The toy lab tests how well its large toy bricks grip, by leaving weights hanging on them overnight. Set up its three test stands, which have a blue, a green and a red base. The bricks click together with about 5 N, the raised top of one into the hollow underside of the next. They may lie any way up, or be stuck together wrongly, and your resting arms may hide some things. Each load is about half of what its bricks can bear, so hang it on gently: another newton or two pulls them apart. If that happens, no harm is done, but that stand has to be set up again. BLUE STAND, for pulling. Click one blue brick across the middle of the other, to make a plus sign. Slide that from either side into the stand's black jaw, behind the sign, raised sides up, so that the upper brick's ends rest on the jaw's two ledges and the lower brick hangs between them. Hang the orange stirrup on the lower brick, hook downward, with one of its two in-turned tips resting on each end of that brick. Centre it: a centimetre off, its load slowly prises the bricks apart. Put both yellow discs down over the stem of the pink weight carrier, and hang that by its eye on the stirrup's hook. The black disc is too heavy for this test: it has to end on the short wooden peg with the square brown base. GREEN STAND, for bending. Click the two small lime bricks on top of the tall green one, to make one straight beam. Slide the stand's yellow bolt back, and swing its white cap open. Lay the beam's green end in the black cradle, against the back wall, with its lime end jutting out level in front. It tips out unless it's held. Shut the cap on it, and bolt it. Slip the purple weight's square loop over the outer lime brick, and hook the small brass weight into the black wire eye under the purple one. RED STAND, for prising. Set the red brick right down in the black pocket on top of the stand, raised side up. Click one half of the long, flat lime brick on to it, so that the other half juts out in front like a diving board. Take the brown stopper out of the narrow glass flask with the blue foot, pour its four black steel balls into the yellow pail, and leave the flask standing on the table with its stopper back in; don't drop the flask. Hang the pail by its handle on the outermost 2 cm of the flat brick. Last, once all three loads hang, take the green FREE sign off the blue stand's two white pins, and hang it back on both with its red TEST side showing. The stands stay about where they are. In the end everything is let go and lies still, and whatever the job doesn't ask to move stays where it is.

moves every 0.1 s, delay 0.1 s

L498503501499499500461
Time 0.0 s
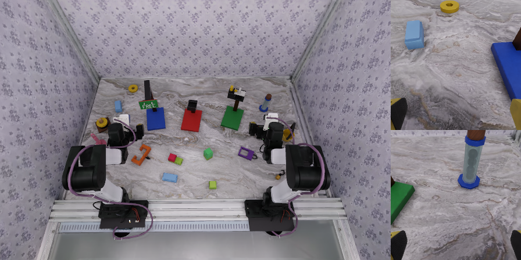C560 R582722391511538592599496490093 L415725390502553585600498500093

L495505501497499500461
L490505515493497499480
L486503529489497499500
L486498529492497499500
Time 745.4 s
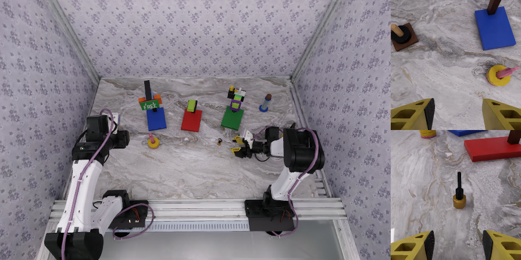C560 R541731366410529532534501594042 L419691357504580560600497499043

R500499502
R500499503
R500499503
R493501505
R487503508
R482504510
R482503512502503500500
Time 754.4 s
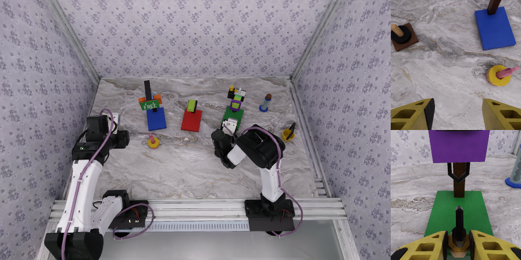C560 R543725394534513593594499465017 L419691357504580560600497499043

R501495511
R498494510
R497492510
R497491510
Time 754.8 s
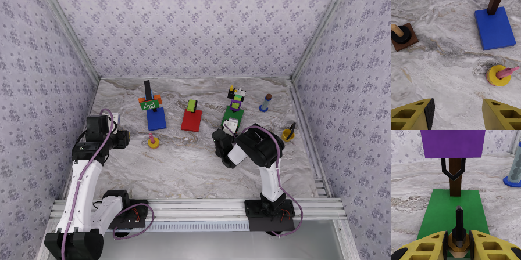C560 R544726395535514593594498465017 L419691357504580560600497499043

R497491510
R498491509
R498491509
R499493507
R499494506
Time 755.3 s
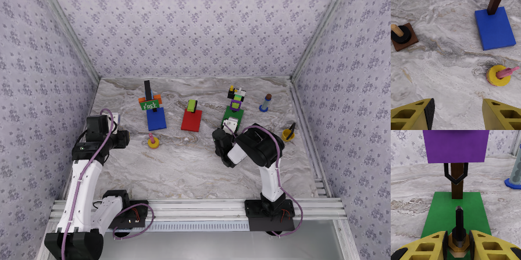C560 R543725396535513593594499465017 L419691357504580560600497499043

R499494506
R499494506
R499494506
R499494506
R499494506
R499495505
R500497502
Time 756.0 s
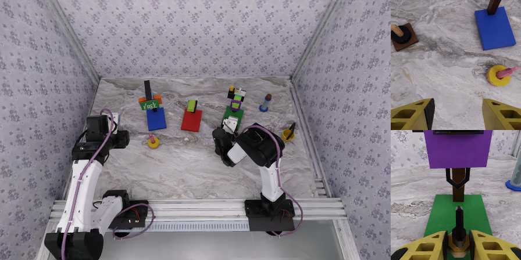C560 R543724397535512593594499465017 L419691357504580560600497499043

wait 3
R501499504
R503499507
R504499510
R503499512501500499490
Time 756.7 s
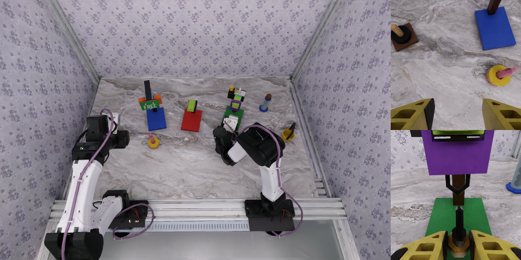C560 R544723399535512593594500465017 L419691357504580560600497499043

R501501508
R500500507
R500499507
R501498508
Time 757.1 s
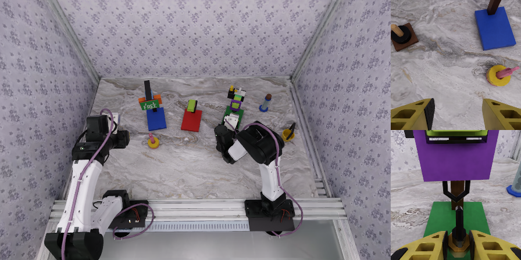C560 R545723401535511593594499465017 L419691357504580560600497499043

R501499508501500500490
R502500508
R501501508
R500500506
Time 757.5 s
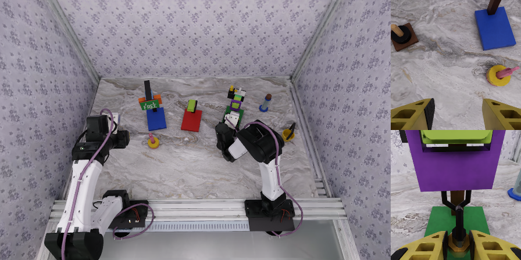C560 R546723403536511593593499464017 L419691357504580560600497499043

R499500503
R498500501
R498500501
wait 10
R500500502
R501501504
R502501506
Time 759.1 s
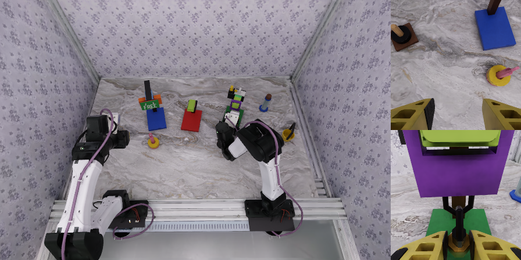C560 R546723405535510593594499465017 L419691357504580560600497499043

R503501506
R504500507
R503500507
R503501505
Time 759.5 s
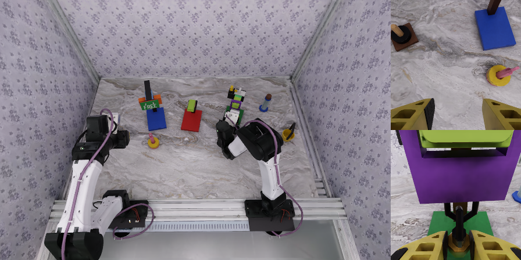C560 R546723407535510593594500465017 L419691357504580560600497499043

R502501502
R502502500
R502501500
R502501500
R502501500
R502501500
R502501500
R502501500
R502501500
hold
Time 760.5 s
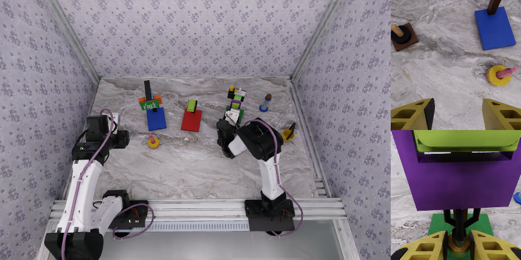C560 R547723408535510593594500465017 L419691357504580560600497499043

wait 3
R500502500
R500503500
R500504500
R500504501
R500503501
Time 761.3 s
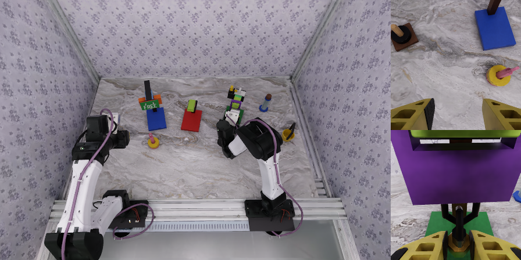C560 R547725408535511593594499465017 L419691357504580560600497499043

R500502502
R500501502
R499500502
R499499502
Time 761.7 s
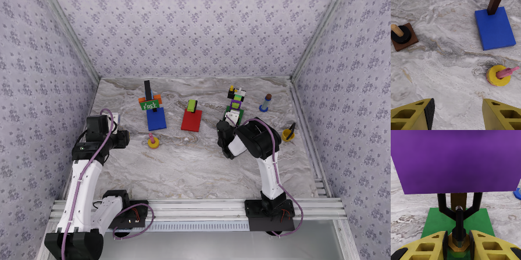C560 R547727408535511593594498465017 L419691357504580560600497499043

R499498502
R499498501
R499499501
hold
R499498501
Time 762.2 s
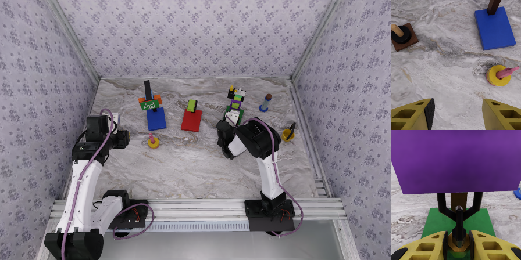C560 R547727408535511593594499465017 L419691357504580560600497499043

R499498501
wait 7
R500500501
R500501501
hold
hold
hold
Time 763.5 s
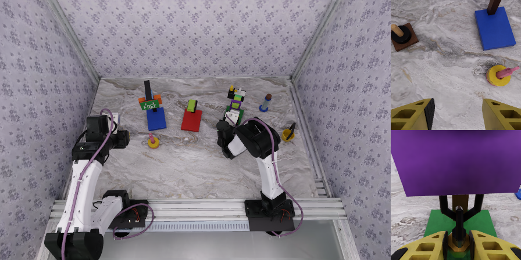C560 R547726408535510593594500465017 L419691357504580560600497499043

hold
R501501500500500499540
R500501500500500499540
R500501500500500499526
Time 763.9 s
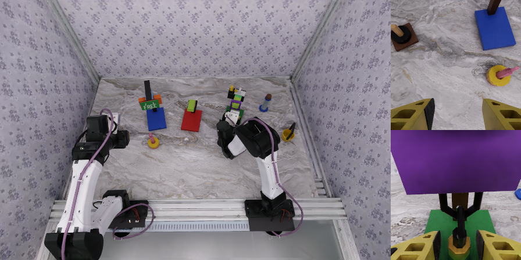C560 R547726408535510593594499465043 L419691357504580560600497499043

hold
hold
hold
hold
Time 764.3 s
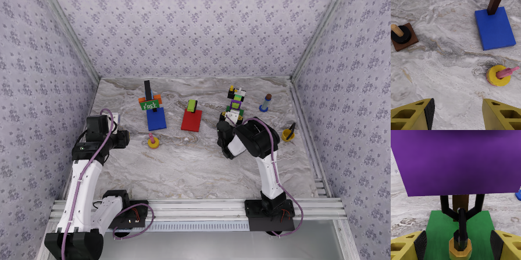C560 R547726409535510593594499465056 L419691357504580560600497499043

hold
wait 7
R501499493499501500500
R501496487499503500500
R498495474498503500500
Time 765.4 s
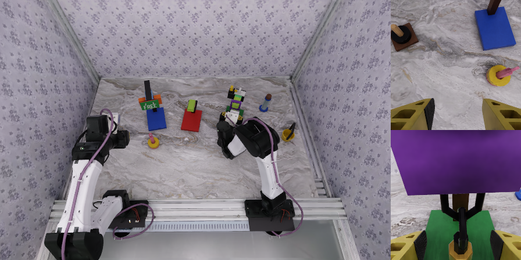C560 R547726408535510593594499465056 L419691357504580560600497499043

R495493461498503500500
R492489453499502500487
R493486452500503501487
R501489455500504500493
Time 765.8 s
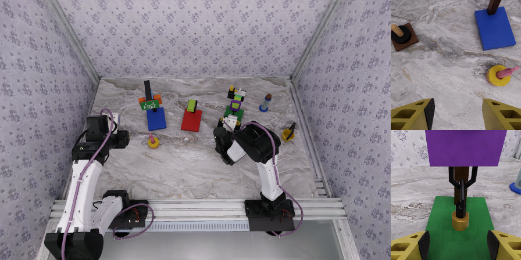C560 R543726399534511594594497466047 L419691357504580560600497499043

R506493459500505500500
R496489471503503503500
R483483481506500506500
R483481489507499506500
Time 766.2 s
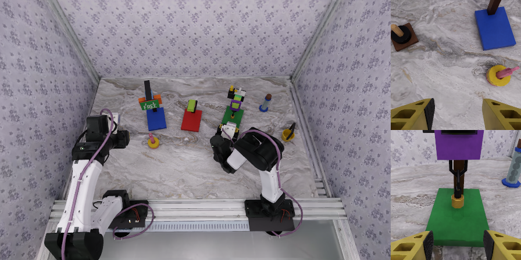C560 R539723388532510594595499468044 L419691357504580560600497499043

R478486492505496504500
R473489495503494503500
R464493495502491501500
R460498495501489499500
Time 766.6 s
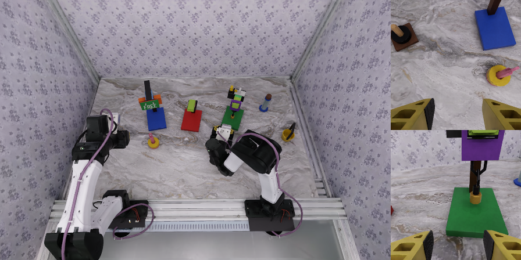C560 R530721386525508596597502475044 L419691357504580560600497499043

R458499494500488498500
R455498494500488498500
R451493493502487500500
R464496494501490500500
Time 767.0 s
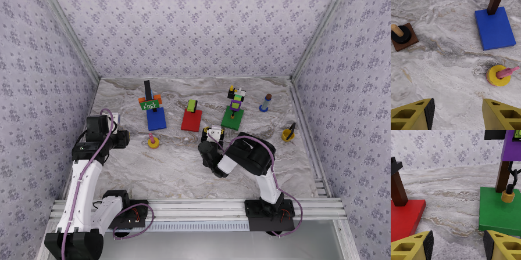C560 R517720385514506599599502486044 L419691357504580560600497499043

R465497492501490499500
R463495490501490500500
R453492488502488501500
R463494490501490501500
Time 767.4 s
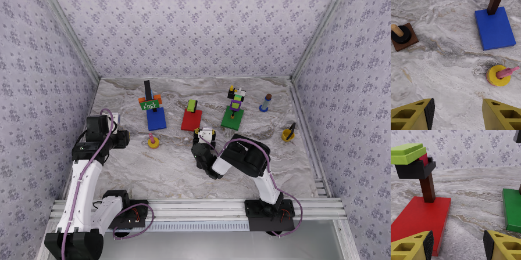C560 R506719383505505600600502495044 L419691357504580560600497499043

R465496488501490500500
R464496487501490500500
R456495483502488500500
R464495485501490500500
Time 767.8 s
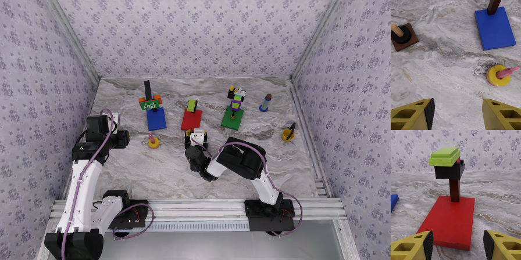C560 R497718380497504600600503502044 L419691357504580560600497499043

R465494484501490500500
R464493483502490500500
R457493479502488500500
R466496482501490500500
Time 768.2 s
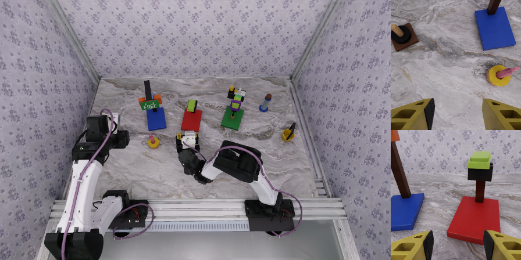C560 R486716376488502599599504512044 L419691357504580560600497499043

R467495481501490500500
R466494479502490501500
R459493474502488501500
R467495478502489500500
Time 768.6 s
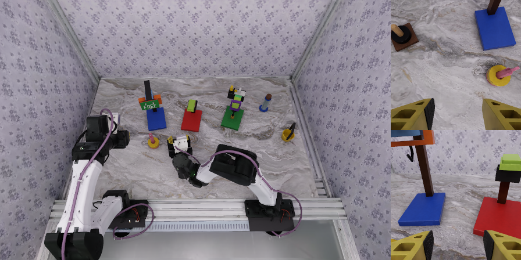C560 R474714370478500598597504522044 L419691357504580560600497499043

R468494477502489501500
R467495476502490501500
R461494471502488502500
R468495474502489501500
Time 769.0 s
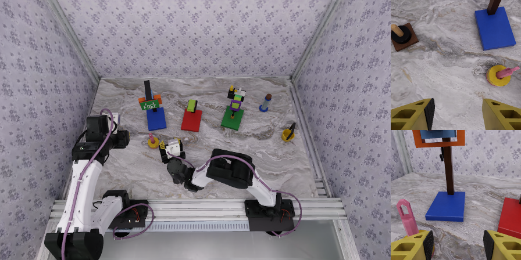C560 R466713365471498596596504529044 L419691357504580560600497499043

R470501474502490501500
R470507474502490501500
R471510475502491502500
R480516484502493501500
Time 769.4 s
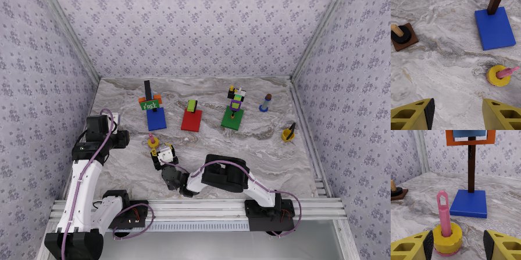C560 R456716356461496592592503539044 L419691357504580560600497499043

R491518497501497502500
R497517505
R497514507
R496510508501499502500
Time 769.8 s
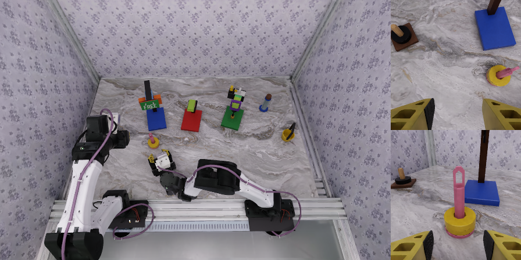C560 R455723355460497591591502540044 L419691357504580560600497499043

R494507507
R494504506
R493501506500498501500
R493499507
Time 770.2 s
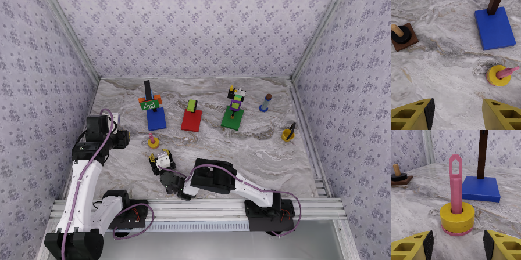C560 R454727358460496592592502540044 L419691357504580560600497499043

R493500508500498500500
R493504508
R494507507499498497500
R495506504499498497500
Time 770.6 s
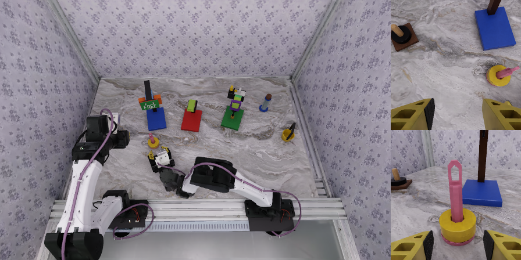C560 R453726361461495592592504540044 L419691357504580560600497499043

R496505501499498497500
R496506500499498496500
R496506499499498496500
R496506499499498496500
R497506499499498496500
R497506499499498496500
R497506499499498496500
R497506499499498496500
R497506499499498496500
